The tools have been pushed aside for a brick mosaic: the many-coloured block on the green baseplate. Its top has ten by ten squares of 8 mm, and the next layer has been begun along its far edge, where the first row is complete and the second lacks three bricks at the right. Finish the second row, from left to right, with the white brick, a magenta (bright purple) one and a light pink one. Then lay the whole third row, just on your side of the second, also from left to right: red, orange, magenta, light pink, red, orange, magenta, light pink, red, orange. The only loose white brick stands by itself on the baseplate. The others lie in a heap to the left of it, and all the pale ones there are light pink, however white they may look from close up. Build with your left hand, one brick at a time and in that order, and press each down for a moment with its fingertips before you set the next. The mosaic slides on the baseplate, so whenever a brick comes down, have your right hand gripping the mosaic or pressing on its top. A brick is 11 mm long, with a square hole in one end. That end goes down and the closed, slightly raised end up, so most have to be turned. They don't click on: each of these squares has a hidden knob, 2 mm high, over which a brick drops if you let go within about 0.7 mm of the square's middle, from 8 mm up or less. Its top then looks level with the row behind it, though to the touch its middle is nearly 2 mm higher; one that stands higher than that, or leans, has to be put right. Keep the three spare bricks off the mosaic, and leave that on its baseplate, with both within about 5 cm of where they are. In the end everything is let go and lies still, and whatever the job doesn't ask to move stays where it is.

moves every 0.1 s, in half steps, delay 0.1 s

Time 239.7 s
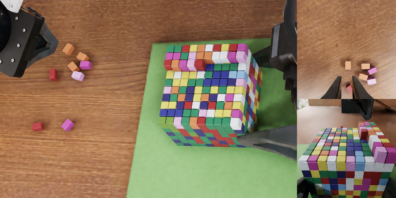C556 R457666335402514517517500598081 L404665360518594530582502443013

L507508523486500511500
L506516517490500508500
L504514518483500514500
L507508521474498520500
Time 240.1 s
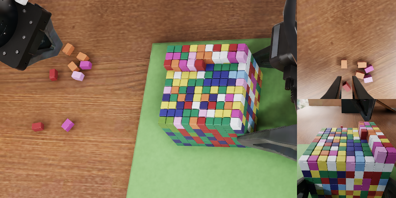C556 R457666335402514517517500598081 L404666358514598517582498442013

L509504531469500527500
L507504533470498529500
L506502536472498531500
L506502536472498533500
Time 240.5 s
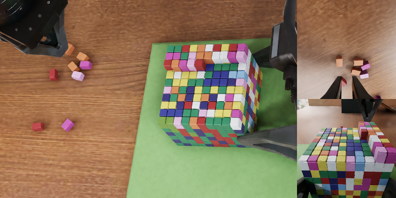C556 R457666335402514517517500598081 L406666360499600493581496442013

L505502534474498532500
L505506534474498530500
L503508530488498521500
L500510527501498512500
